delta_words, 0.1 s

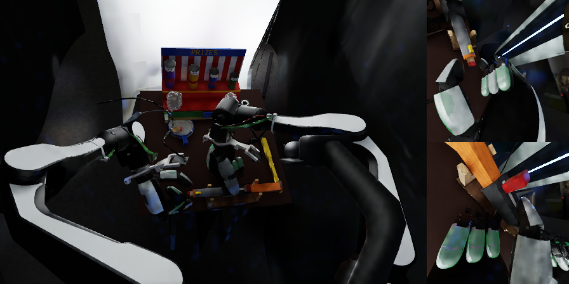R 155 751 327, -18 27 -94, 4 -96 -29, 29, tips 45 99 68, 47 45 73, 21 76 6, 35 73 -11, 48 72 -25. L 29 751 312, 62 73 30, 8 32 -94, 32, tips 31 -100 73, 31 -41 76, 20 -73 13, 36 -71 1, 49 -73 -16. Camera 800, 11 83 55, 99 -13 0

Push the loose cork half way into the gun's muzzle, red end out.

R tipaway 0 close 29t500500500l500500500 L right 6 away 1 tipaway 0 open 7t500501500i500499500
